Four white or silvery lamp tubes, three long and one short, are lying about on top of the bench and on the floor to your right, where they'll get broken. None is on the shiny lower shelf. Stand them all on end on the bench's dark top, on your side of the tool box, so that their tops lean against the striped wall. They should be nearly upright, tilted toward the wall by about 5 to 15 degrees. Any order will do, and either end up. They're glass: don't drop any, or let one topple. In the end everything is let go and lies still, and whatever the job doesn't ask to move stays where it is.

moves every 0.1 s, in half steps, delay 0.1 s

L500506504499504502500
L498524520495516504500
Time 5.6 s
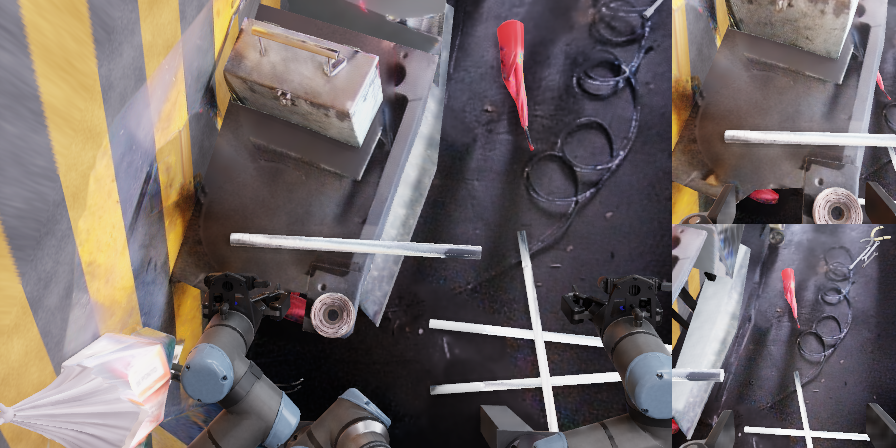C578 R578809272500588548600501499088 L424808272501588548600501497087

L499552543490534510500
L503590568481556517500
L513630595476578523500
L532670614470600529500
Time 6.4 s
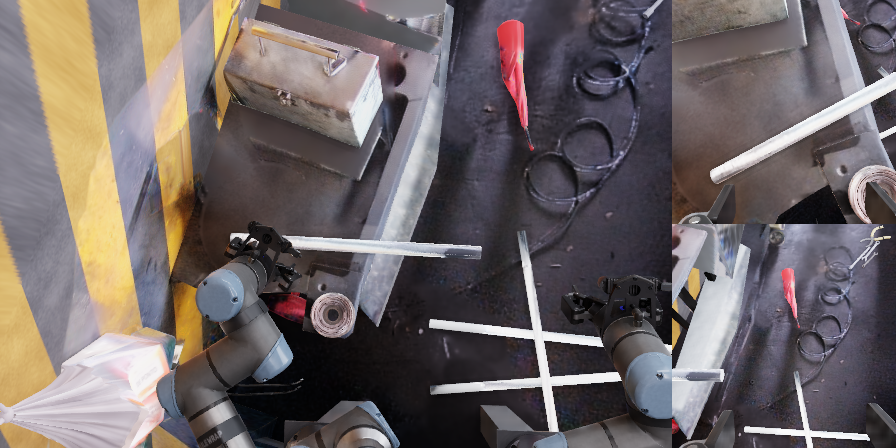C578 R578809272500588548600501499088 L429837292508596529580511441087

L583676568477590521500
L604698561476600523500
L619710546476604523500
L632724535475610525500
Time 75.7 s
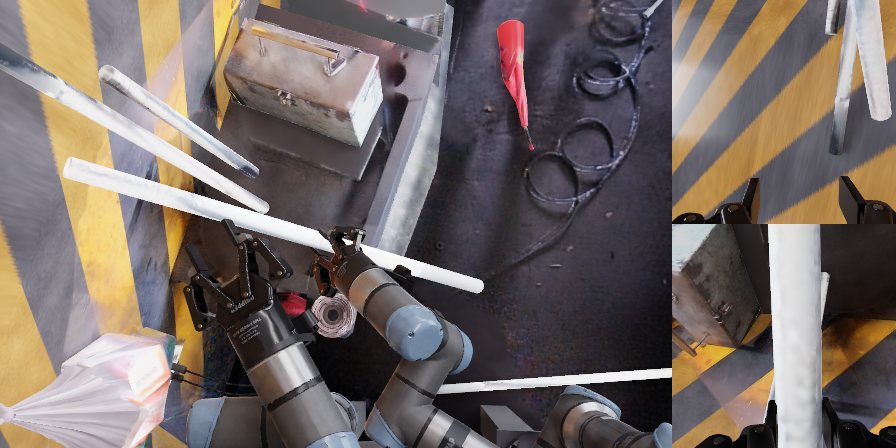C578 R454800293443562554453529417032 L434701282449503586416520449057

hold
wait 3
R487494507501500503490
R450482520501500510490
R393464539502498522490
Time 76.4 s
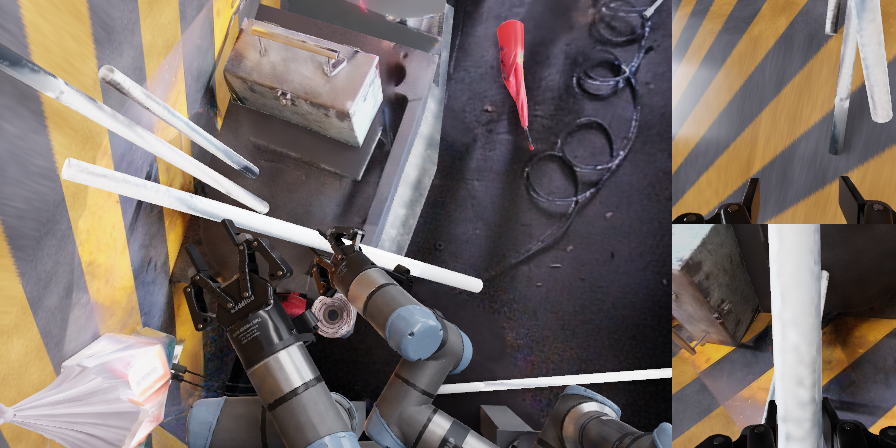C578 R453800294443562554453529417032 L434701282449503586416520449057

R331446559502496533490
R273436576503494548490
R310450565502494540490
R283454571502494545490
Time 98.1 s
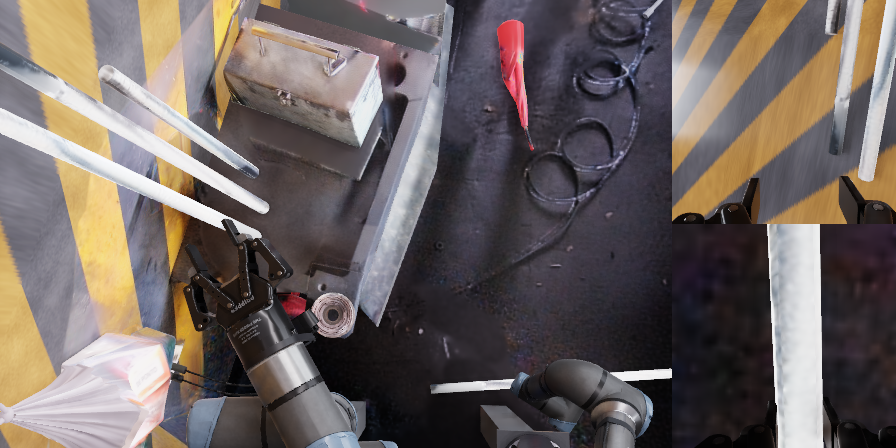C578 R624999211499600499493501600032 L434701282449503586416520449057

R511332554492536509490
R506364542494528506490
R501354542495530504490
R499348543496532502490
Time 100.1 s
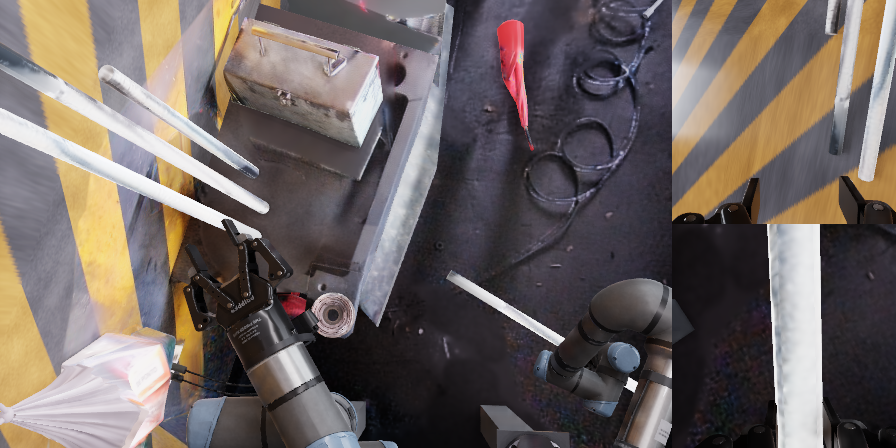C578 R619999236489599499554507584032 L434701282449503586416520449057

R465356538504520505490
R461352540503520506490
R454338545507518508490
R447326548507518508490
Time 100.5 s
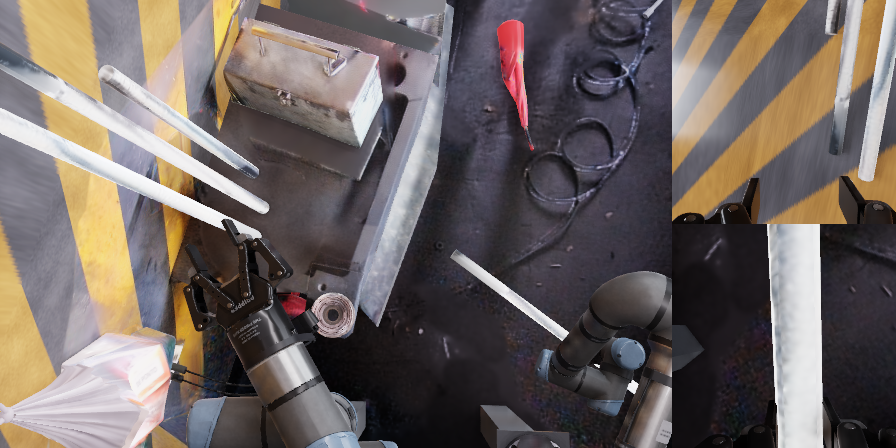C578 R616999241487599501560507579032 L434701282449503586416520449057

R456364537505514507490
R452360537507512508490
R448356539507512508490
R439342543507512511490
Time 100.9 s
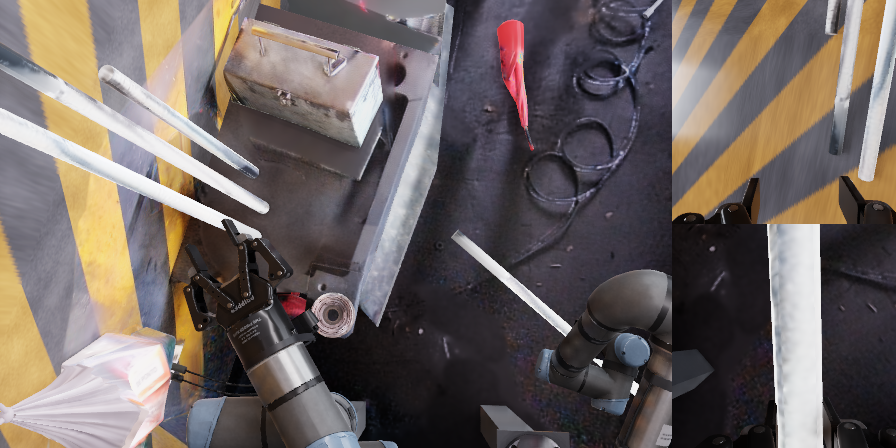C578 R609993246484599505566507575032 L434701282449503586416520449057

R432330547509512512490
R445368536508508509490
R441364536510506510490
R438362536510504510490
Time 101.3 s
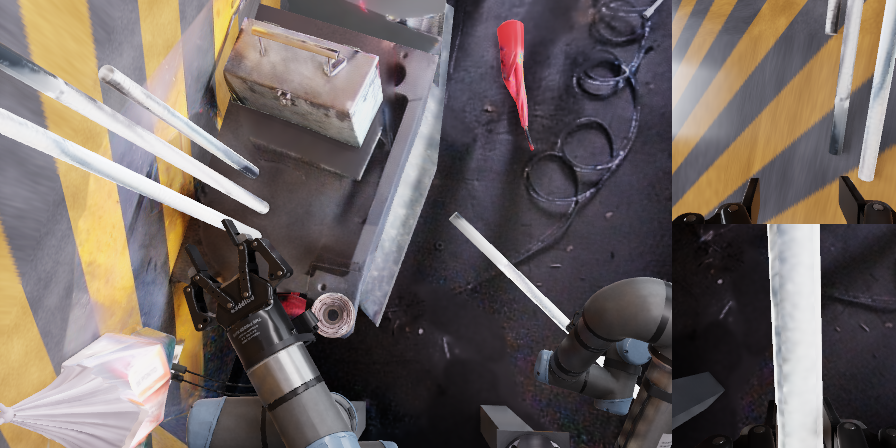C578 R602975252480597510568507573032 L434701282449503586416520449057

R429348540513504514490
R420334544513502514490
R437370534512502511490
R430368534512498511490
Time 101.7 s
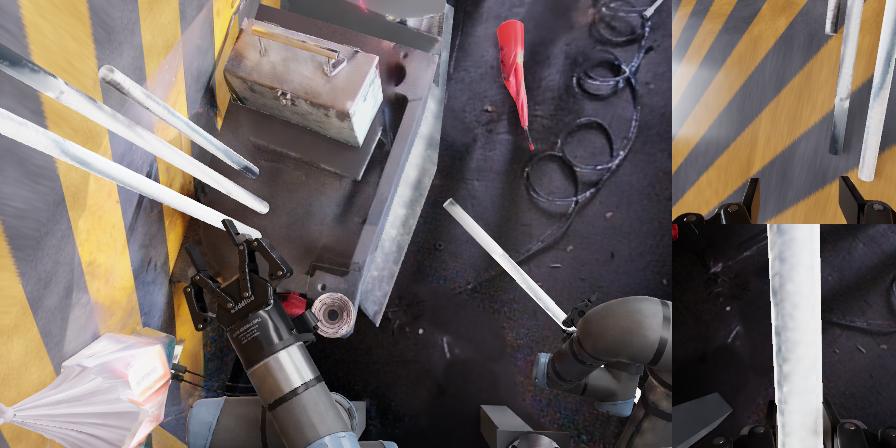C578 R594957257475596515569507572032 L434701282449503586416520449057

R426366534512496511490
R415352537514494512490
R407342539515492513490
R425376531513492510490
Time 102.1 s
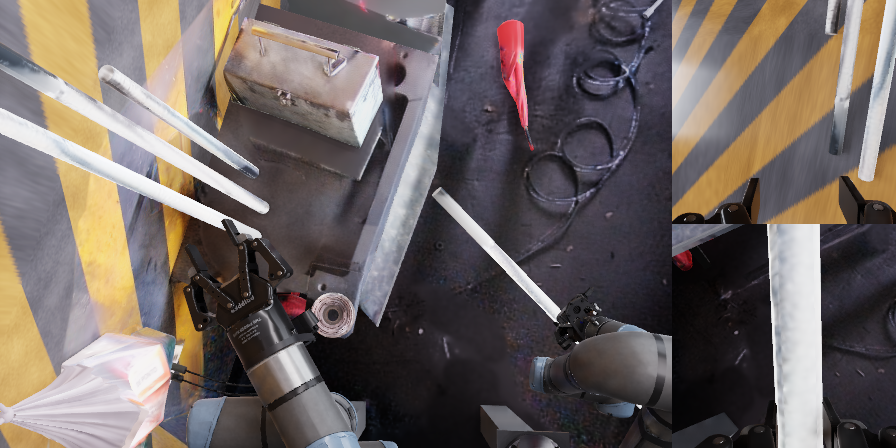C578 R585941261470593519568506573032 L434701282449503586416520449057

R422374529513490510490
R414372530515488511490
R403358530517486510490
R393348531518484508490
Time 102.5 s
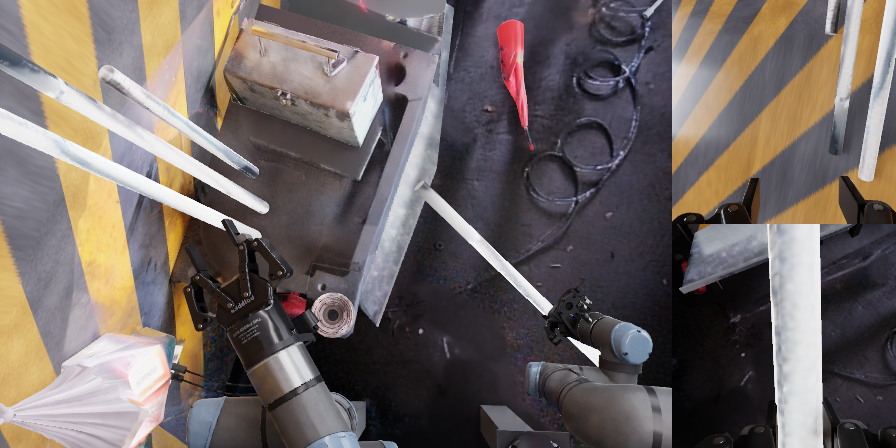C578 R576925265465591524564505577032 L434701282449503586416520449057

R416380524515486506490
R410378521515484506490
R406376520517484507490
R394362521519482506490
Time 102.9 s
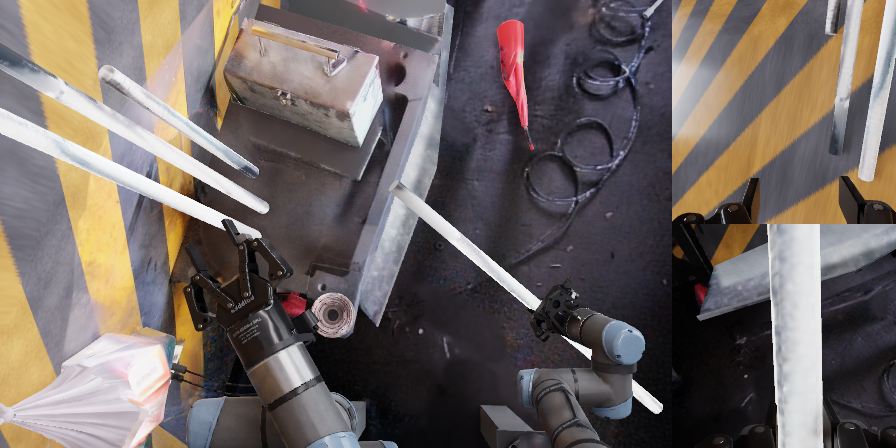C578 R566911268462588527560501580032 L434701282449503586416520449057

R384350522524480507490
R409382515519484504490
R407380514520482505490
R403376514520482505490
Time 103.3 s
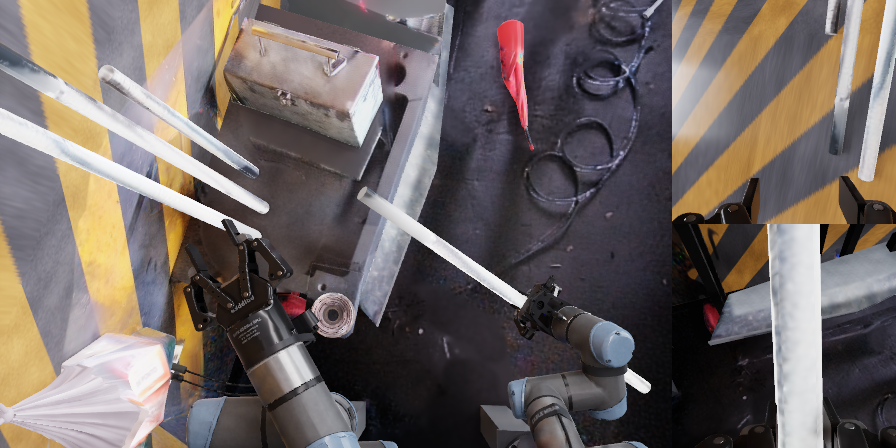C578 R553895270457585531553496584032 L434701282449503586416520449057

R391364514523480504490
R412390510519484504490
R406384509519484504490
R401378508521482503490
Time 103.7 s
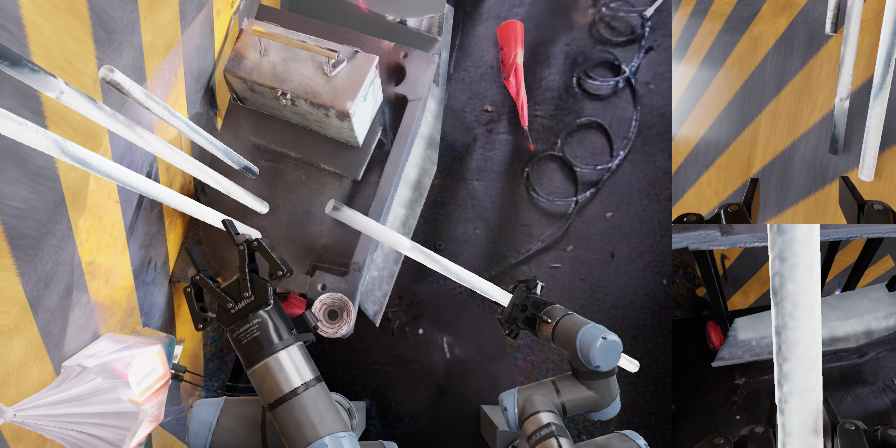C578 R542880272454581535547489588032 L434701282449503586416520449057

R389364509523480504490
R411390507520484502490
R406384504520484502490
R401378504521484503490
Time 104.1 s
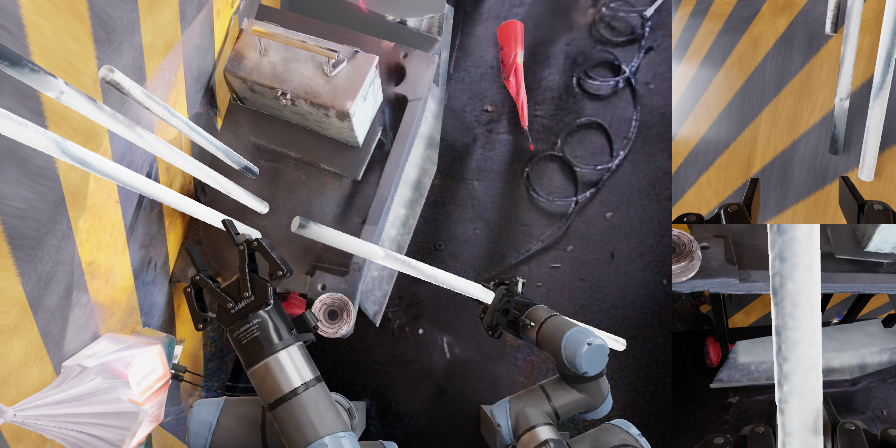C578 R529864273450577538540481590032 L434701282449503586416520449057

R388364503523482504490
R410390504519484504490
R404384503520484502490
R398378502521484503490
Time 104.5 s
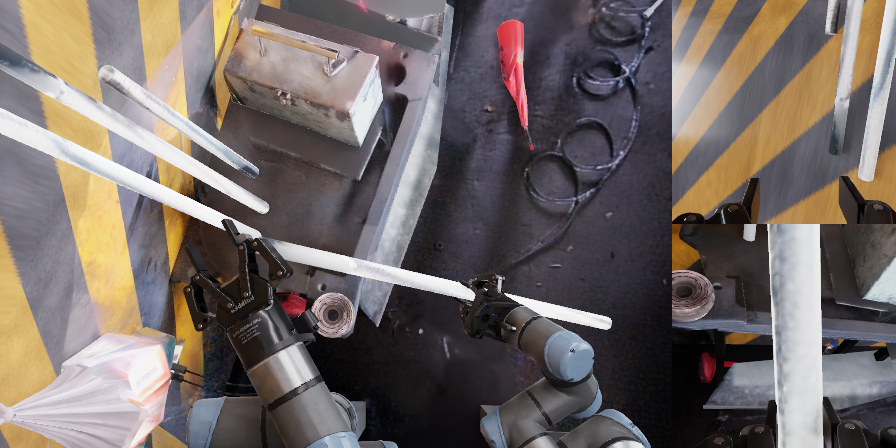C578 R519852274446574541534475590032 L434701282449503586416520449057

R386366502524482502490
R408392501519486504490
R402386502519486504490
R396380501520486505490
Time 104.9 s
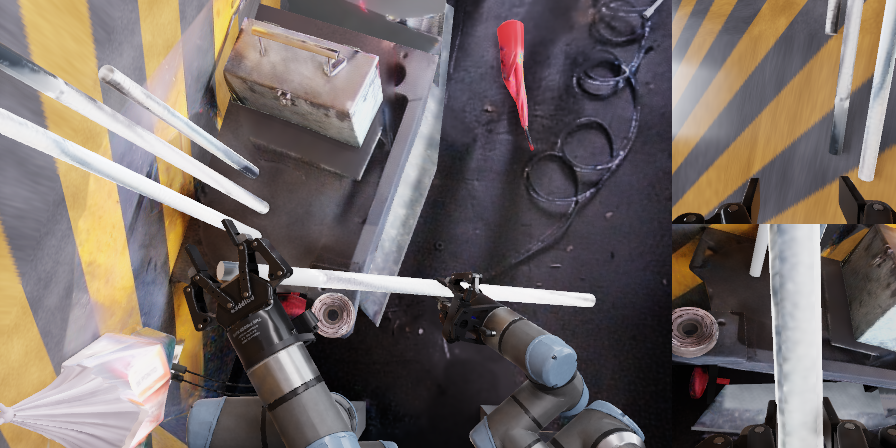C578 R505836274442569544528467590032 L434701282449503586416520449057

R391374503521486503490
R383368503523486504490
R392380504521486503490
R402392502519488504490
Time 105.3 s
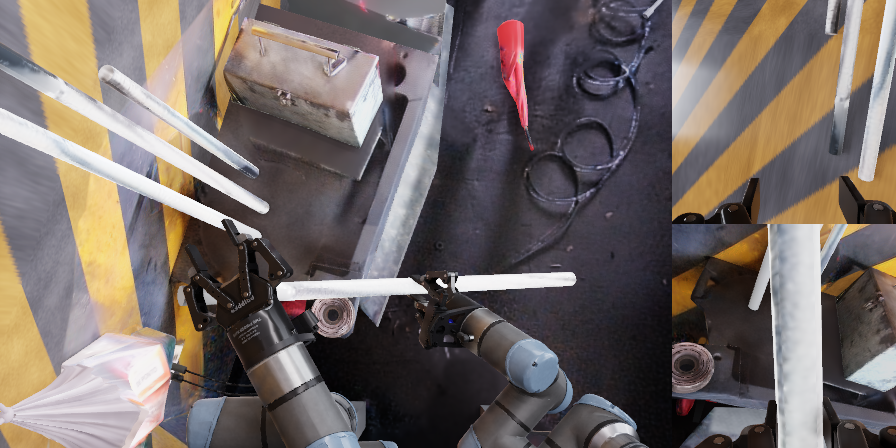C578 R493821274439564546523459588032 L434701282449503586416520449057

R421414501514490503490
R436432500512494502490
R456454500508496502490
R472472500
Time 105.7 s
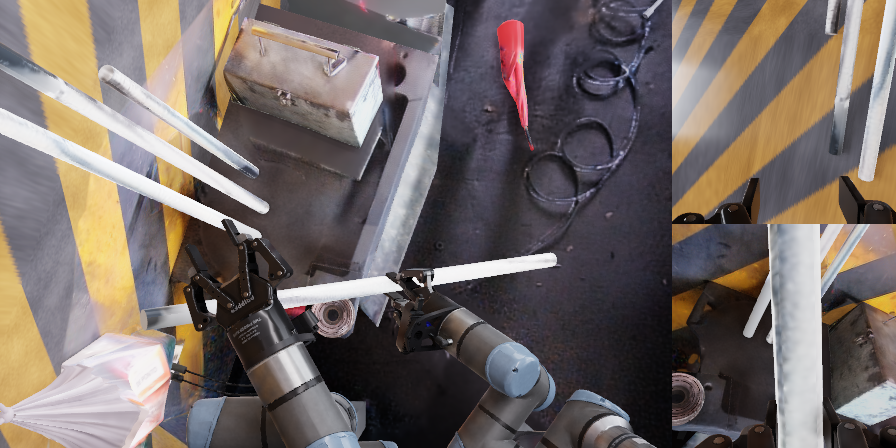C578 R484811275436561548520454586032 L434701282449503586416520449057

R484484500
R491492500
R495496502
hold
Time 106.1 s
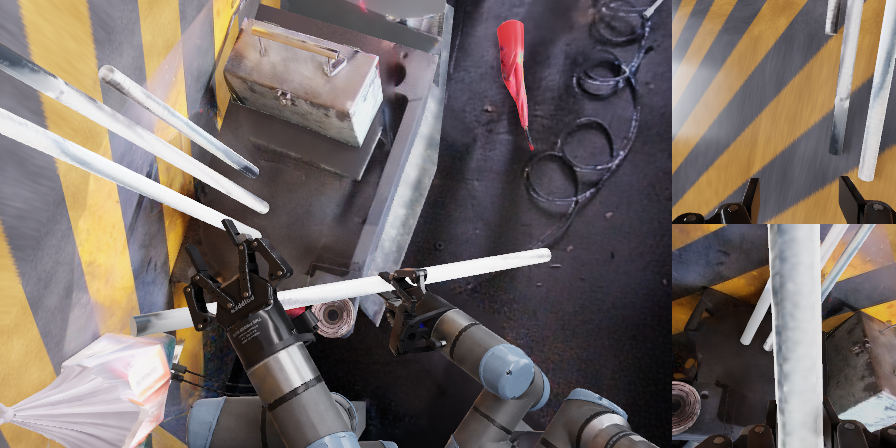C578 R482809274436560548520453586032 L434701282449503586416520449057

hold
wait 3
R491494504
R461476517499502506490
R416448535498504515490
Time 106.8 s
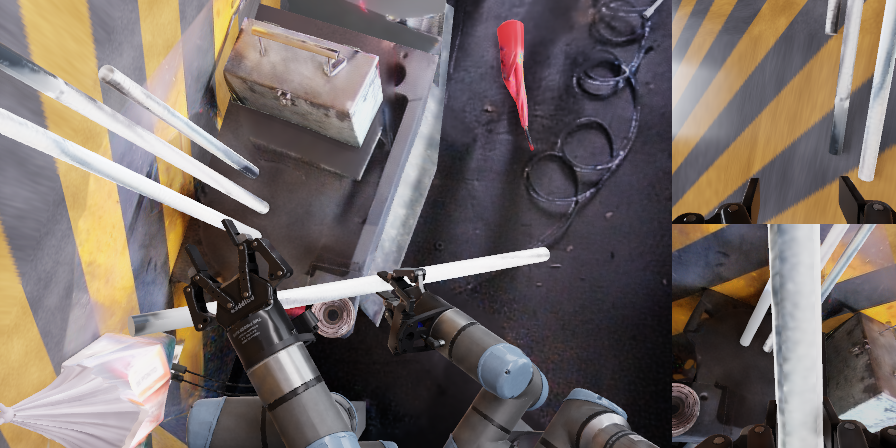C578 R481809275436560548520453586032 L434701282449503586416520449057

R358420556495506525490
R299398575494508536490
R246388588491510545490
R290412570493508537490
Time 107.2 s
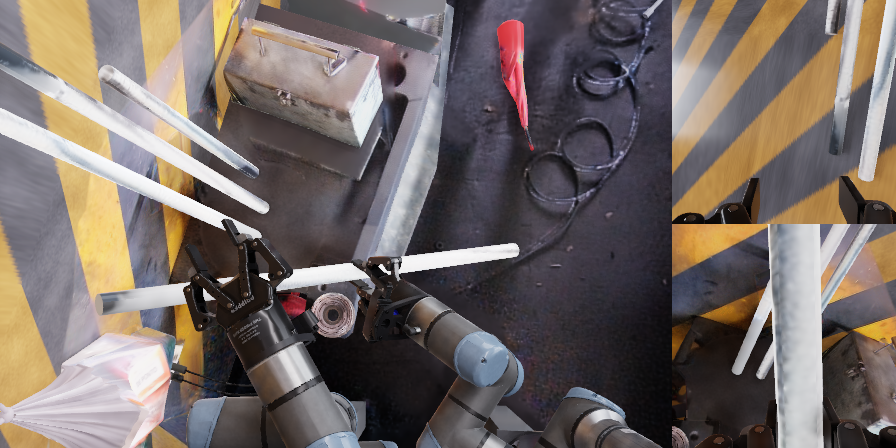C578 R466801281432555549526456586032 L434701282449503586416520449057

R259418573490508542490
R233430570488508546490
R283448554490506538490
R255458552487506543490
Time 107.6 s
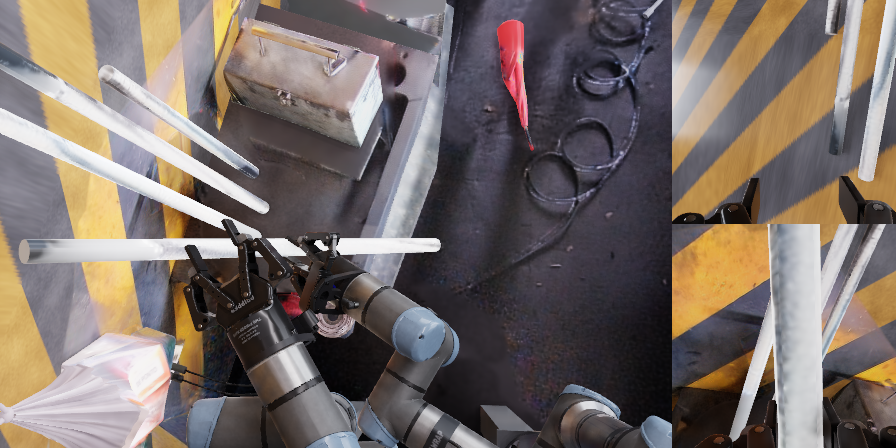C578 R437790290425544549537466586032 L434701282449503586416520449057

R238474545485504547490
R291484533487504536490
R276498527485502540490
R281514518484502541490
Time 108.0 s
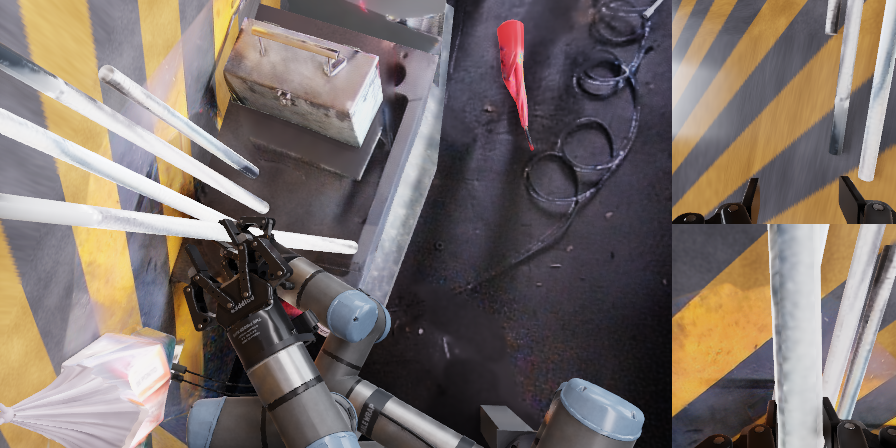C578 R405785296418531549544479587032 L434701282449503586416520449057

R284524512484500541490
R306530505484500537490
R350528501488500530490
R402522500491500520490
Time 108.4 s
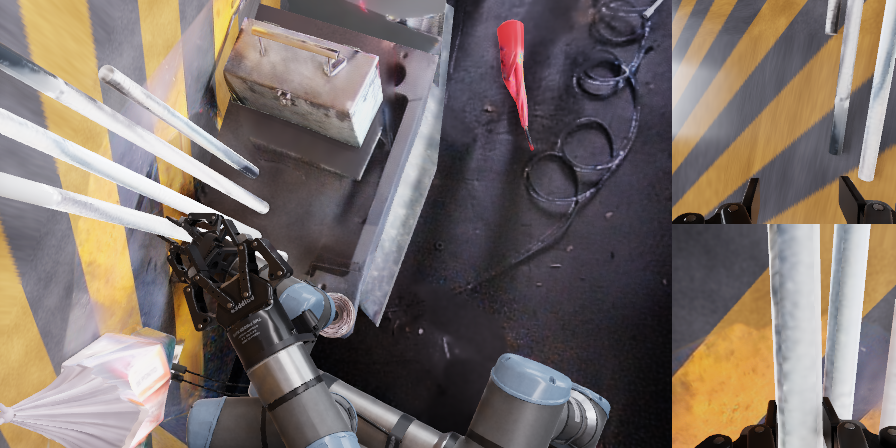C578 R383787298415522548547491588032 L434701282449503586416520449057

R442514497496500511490
R470508497497500505490
R485506498
R494504499
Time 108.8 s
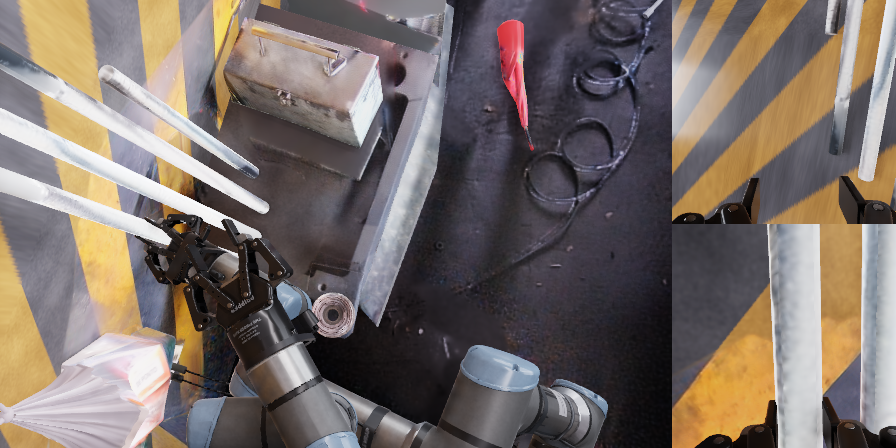C578 R374789298413518547547496588032 L434701282449503586416520449057

R496502500
hold
hold
hold
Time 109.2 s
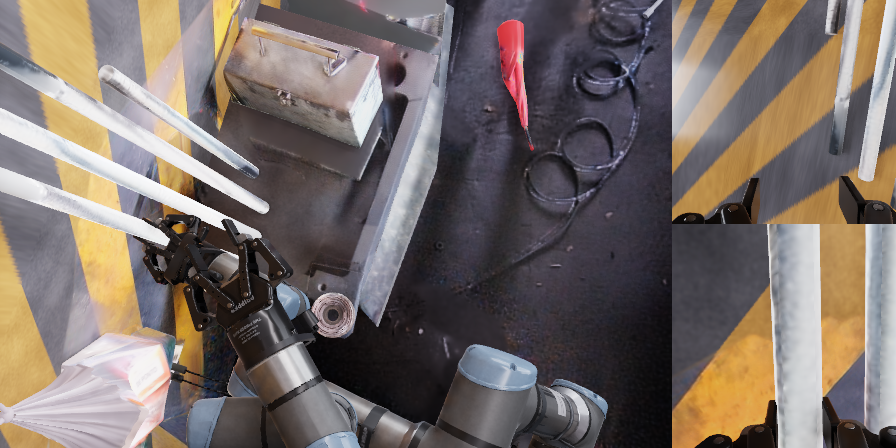C578 R373790298413518547547497588032 L434701282449503586416520449057

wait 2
R503502499
R503504499
R503506499
R503508499
R502506501
R502506501
R500506500
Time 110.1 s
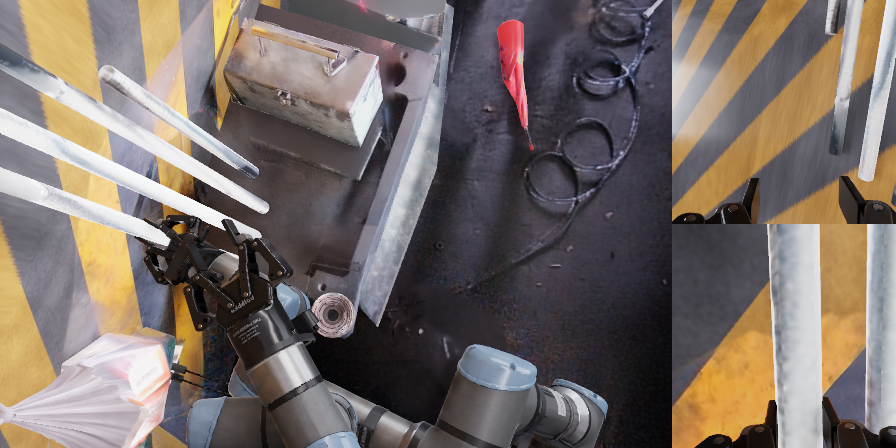C578 R373790298413518547547497588032 L434701282449503586416520449057

R500508500
R500510500
R500510500
R500510500
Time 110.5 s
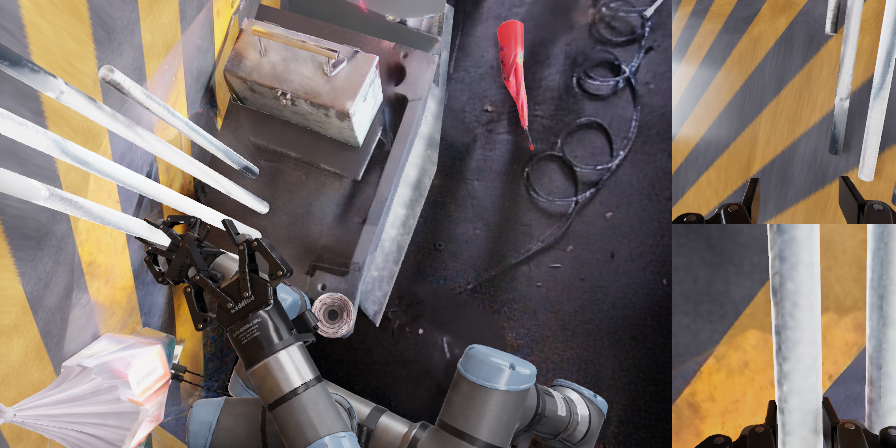C578 R373791298413518547547497588032 L434701282449503586416520449057

R500510500
R500510500
R500510500
R500510500
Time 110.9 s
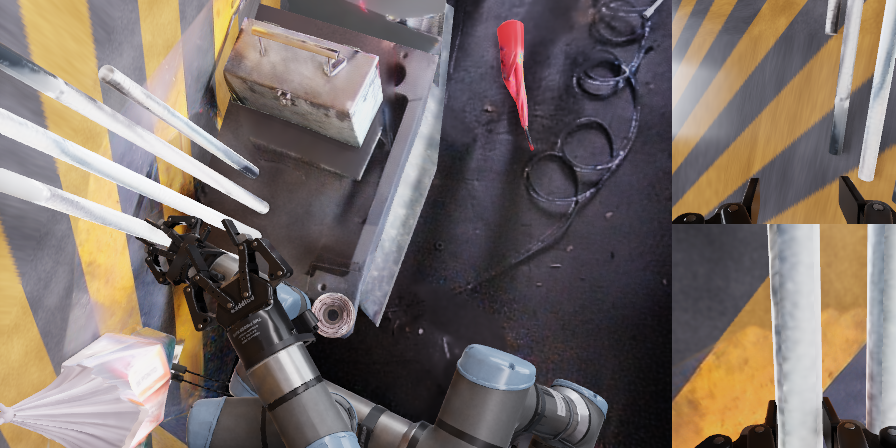C578 R373792298413518547547497588032 L434701282449503586416520449057

R500510500
R500510500
R500500500
hold
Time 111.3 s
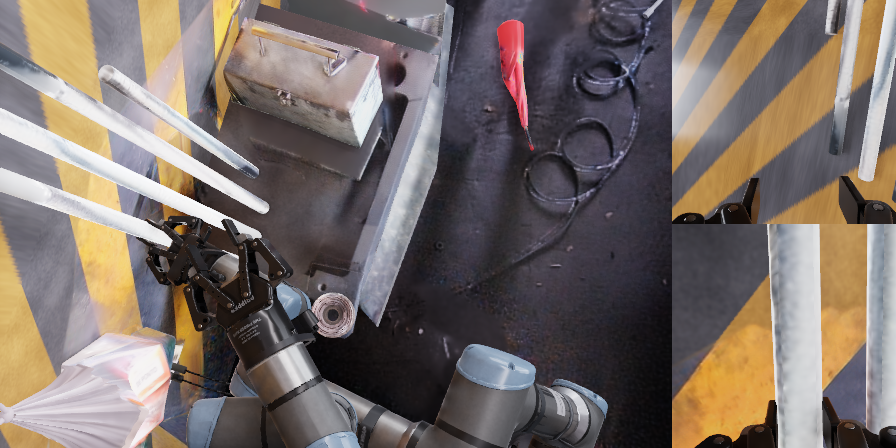C578 R373792298413517547547497588032 L434701282449503586416520449057

R500498500
R500496500
R500494500
R498492499
R498490499
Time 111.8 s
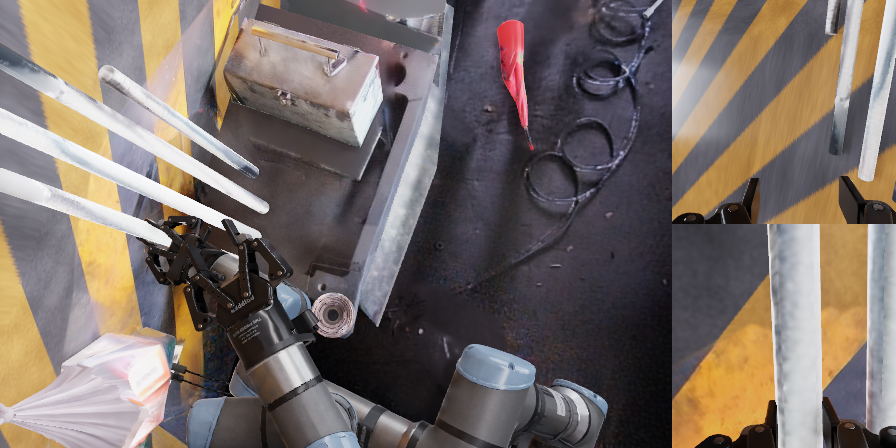C578 R373792298413518547547497588032 L434701282449503586416520449057

R498490499
R500492500
R500492500
R500494500
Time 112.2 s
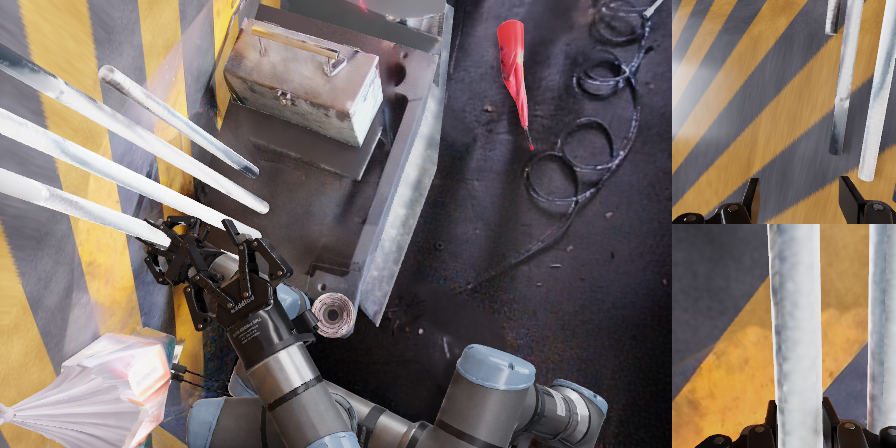C578 R373792298414518547547497588032 L434701282449503586416520449057

R500496500
R499498502
R496502502
R494504503
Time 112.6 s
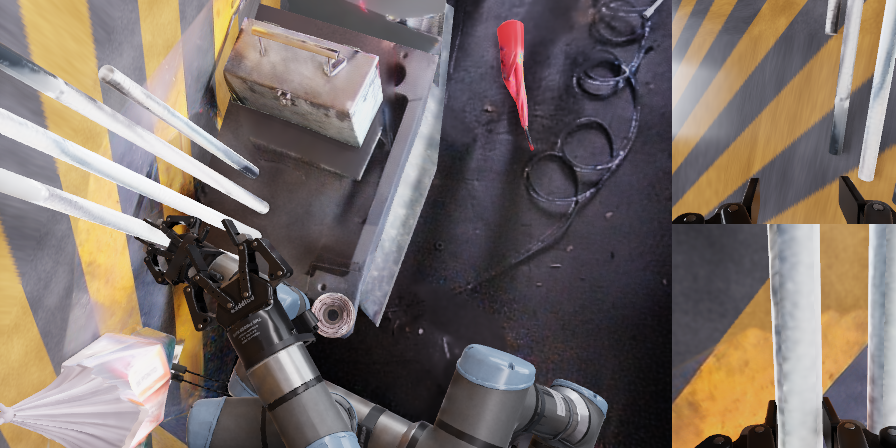C578 R373791298413518547547497588032 L434701282449503586416520449057

R492508502
R491512504499500497490
R492512502
R495510502499500497527
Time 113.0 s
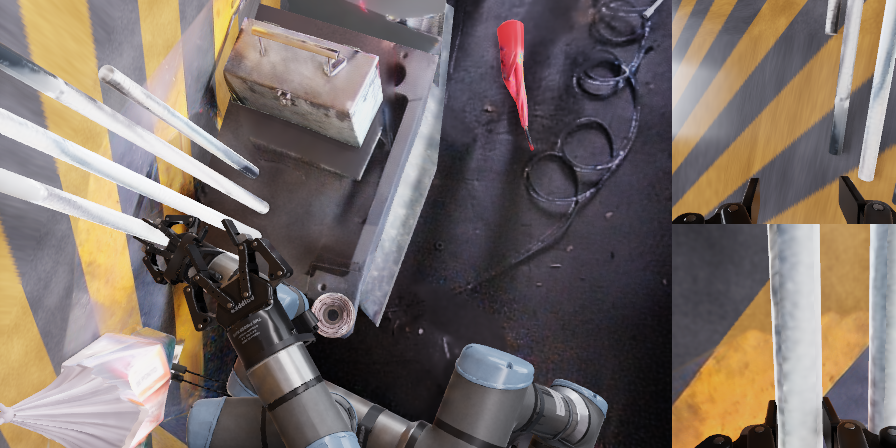C578 R372791298413518547547496588032 L434701282449503586416520449057

R495508502499500497527
R497508501499500497527
R497506501498500499527
R500504500500500500524
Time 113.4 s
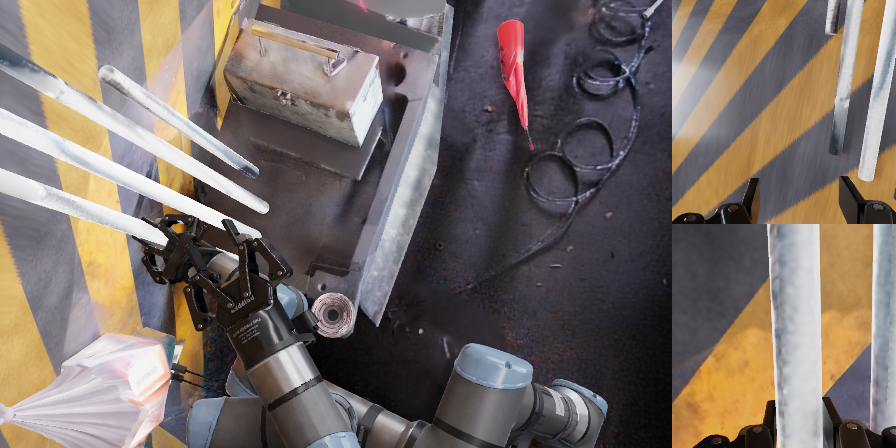C578 R372792298414519547547496588050 L434701282449503586416520449057

R500504500500500500508
R507496495
R514490492
R534474480
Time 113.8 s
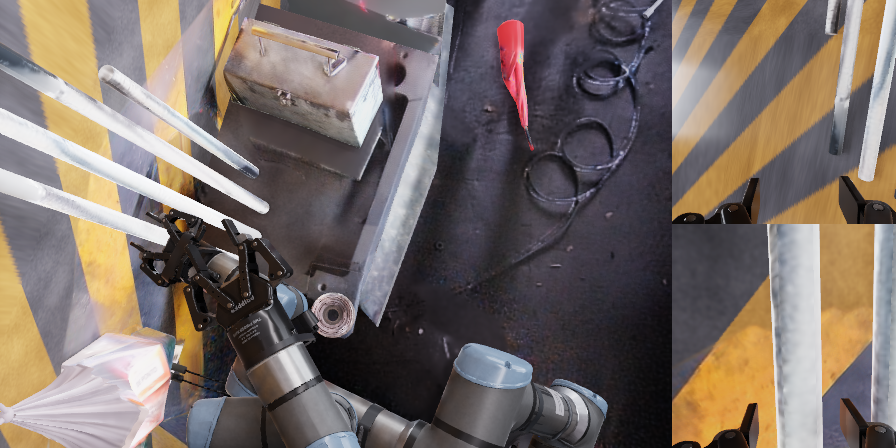C578 R372793298414519547547496588058 L434701282449503586416520449057

R552456472
R569442463
R582434457
R585434456
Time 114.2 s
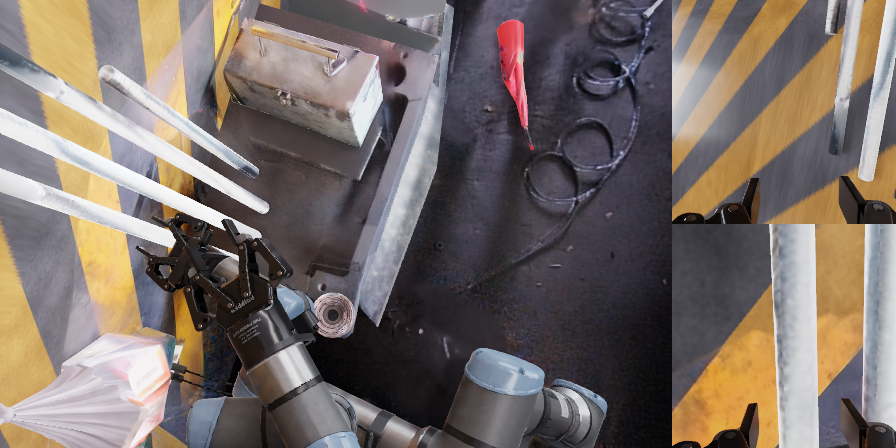C578 R377789295414519547547496588058 L434701282449503586416520449057

R582436457
R572446462
R559454469
R542468478
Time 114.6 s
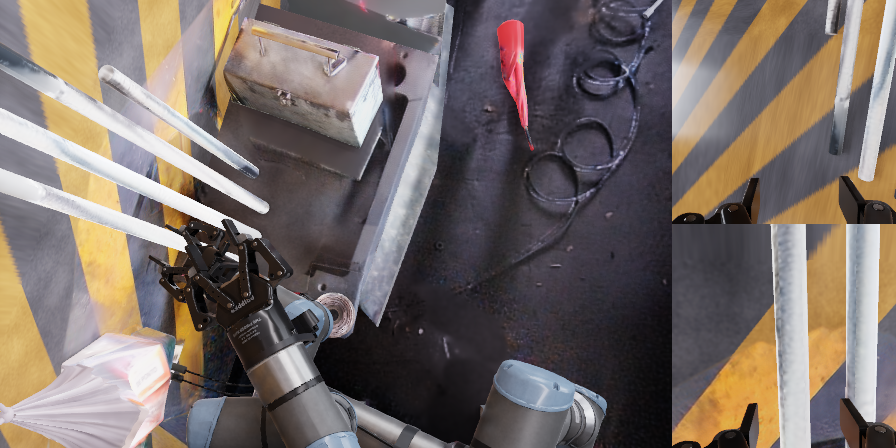C578 R386781290414519547547496588058 L434701282449503586416520449057

R527478485
R516486493
R509490496
R505494498
